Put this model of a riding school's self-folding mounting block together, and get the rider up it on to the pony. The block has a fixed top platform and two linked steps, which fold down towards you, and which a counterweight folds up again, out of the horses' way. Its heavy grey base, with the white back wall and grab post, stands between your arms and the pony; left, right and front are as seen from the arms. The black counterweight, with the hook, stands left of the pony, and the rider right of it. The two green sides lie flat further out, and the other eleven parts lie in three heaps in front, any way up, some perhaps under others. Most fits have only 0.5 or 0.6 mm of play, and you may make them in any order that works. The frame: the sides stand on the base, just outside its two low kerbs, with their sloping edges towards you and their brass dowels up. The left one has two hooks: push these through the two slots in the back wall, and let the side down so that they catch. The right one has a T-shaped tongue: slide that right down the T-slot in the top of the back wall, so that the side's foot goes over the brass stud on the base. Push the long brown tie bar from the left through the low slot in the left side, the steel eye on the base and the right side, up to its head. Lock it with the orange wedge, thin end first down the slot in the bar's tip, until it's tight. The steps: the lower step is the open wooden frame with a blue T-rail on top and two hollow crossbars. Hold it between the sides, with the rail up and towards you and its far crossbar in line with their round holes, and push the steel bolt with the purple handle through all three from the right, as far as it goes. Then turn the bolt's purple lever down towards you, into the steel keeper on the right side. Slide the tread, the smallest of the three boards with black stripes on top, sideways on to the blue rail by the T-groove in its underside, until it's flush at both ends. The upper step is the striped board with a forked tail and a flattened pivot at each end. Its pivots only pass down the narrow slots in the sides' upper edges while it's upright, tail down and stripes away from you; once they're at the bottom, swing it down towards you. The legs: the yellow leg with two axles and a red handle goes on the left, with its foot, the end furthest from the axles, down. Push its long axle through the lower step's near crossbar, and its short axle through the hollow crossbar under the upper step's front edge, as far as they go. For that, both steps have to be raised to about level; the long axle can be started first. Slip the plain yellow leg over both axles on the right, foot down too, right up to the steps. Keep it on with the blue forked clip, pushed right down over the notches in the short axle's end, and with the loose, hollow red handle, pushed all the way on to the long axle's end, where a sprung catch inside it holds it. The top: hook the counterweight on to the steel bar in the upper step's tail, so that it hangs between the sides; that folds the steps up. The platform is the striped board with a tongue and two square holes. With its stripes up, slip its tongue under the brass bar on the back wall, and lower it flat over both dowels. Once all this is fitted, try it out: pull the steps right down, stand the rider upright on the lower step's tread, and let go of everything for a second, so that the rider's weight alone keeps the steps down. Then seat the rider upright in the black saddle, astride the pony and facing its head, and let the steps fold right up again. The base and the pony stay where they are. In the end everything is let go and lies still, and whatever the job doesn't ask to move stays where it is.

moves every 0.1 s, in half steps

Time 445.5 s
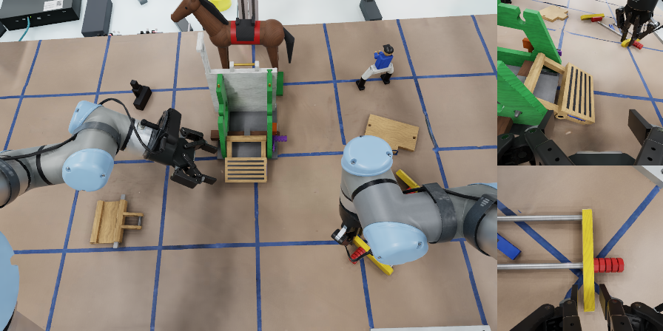C565 R556692290514597478426496433028 L477678331581558489501479402087

hold
hold
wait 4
R500498500500500500471
R500498500500500500471
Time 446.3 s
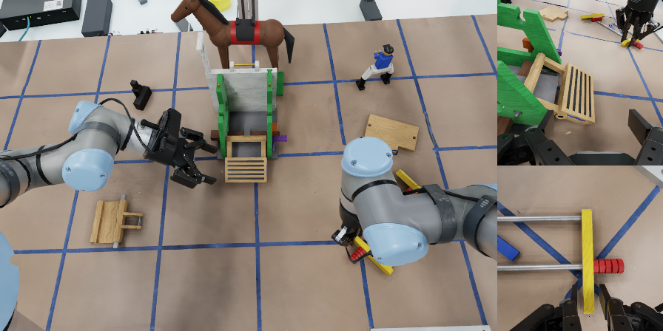C565 R556692290514596478426495433028 L477678331581558489501479402087

R500498500500500500471
R500500500500500500472
R500500500500500500486
R500500500500500500486
R500500500500500500486
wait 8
R500486500
R500474500
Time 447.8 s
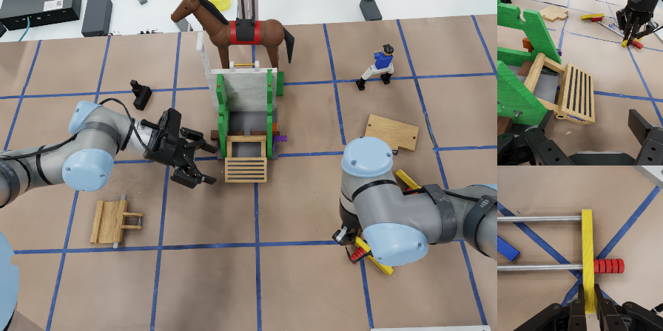C565 R556692290514596478426495433013 L477678331581558489501479402087

R500470500
R499462503
R499458503
R499454503
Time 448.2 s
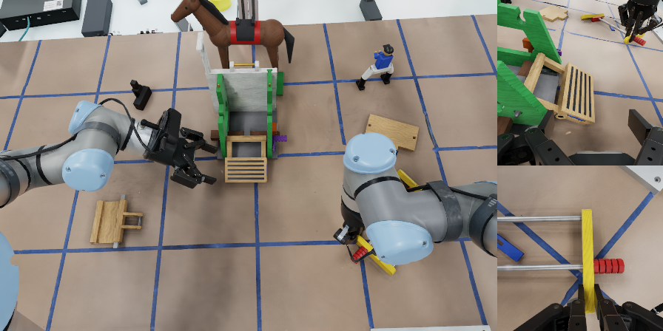C565 R556688290514596478426495433013 L477678331581558489501479402087

R499456503
R499458503
R499460503
R501470502
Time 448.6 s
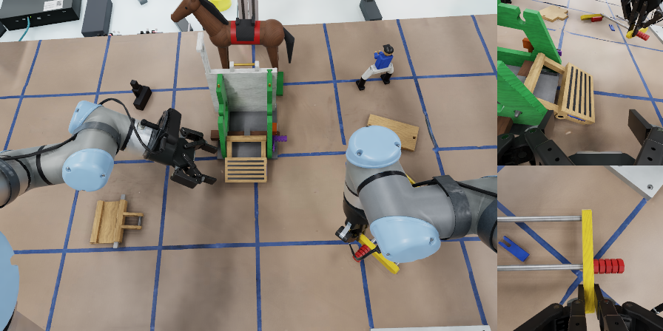C565 R556683290514596478426495433013 L477678331581558489501479402087

R500478500
R500486500
R498492501
R499496503
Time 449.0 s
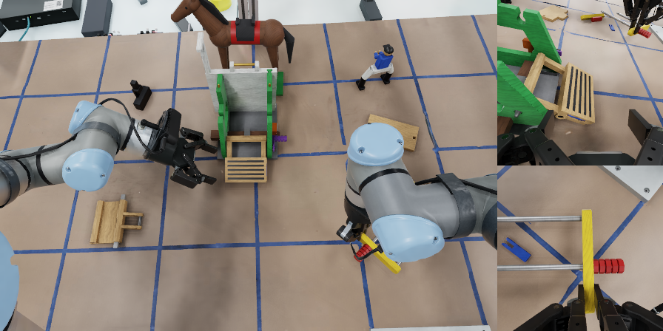C565 R556682290514596478426495433013 L477678331581558489501479402087

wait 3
R492496507504500500490
R471490521515502503490
R439480542530502508490
R397464563548500516490
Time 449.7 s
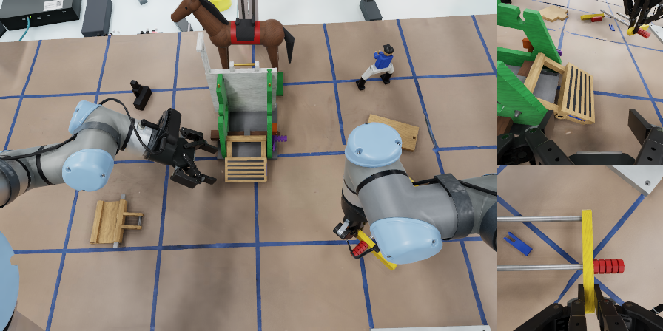C565 R553680292513598483426498433013 L477678331581558489501479402087

R356442574565500525490
R317414578578498536490
R286384568584496547490
R327400547566496539490
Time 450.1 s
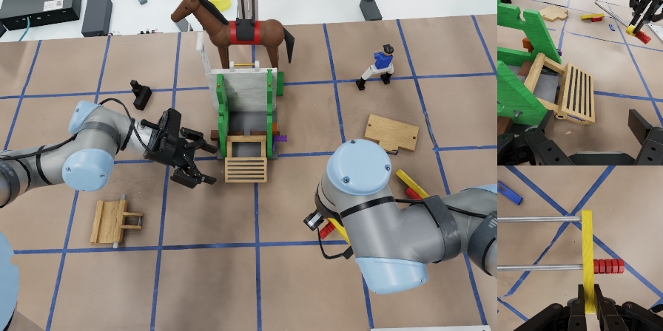C565 R534672302501599513425509434013 L477678331581558489501479402087

R314378529565494546490
R311360508562492552490
R302342488561490560490
R310334469558488562490
